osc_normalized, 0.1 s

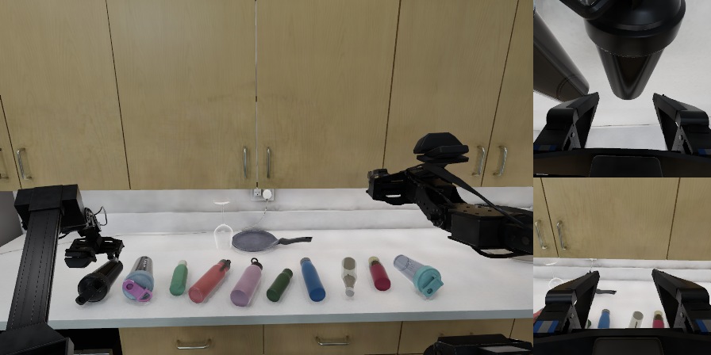R 301 -295 474, 100 -2 8, -2 -100 4, 68. L 629 509 100, 45 8 -89, -1 100 8, 68. Camera -286 13 627, 96 -7 -25, -7 -100 0

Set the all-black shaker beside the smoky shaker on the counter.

[0.000, 0.000, 0.000, 0.000, 0.000, 0.000, -0.98, 0.015, 0.009, -0.031, -0.002, 0.004, -0.003, -1.00]
